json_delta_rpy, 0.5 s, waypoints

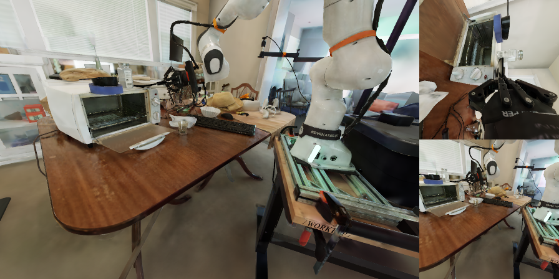R 722 -9 230, 87 43 -26, 28 0 96, 4. Camera 263 657 310, 24 -87 -43, -95 -30 7

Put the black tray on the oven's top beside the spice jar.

{"arm": {"position": {"x": 2.3, "y": 1.9, "z": -1.5}, "rotation": {"roll": -0.7, "pitch": -0.4, "yaw": 0.2}, "grip": 0.00}}
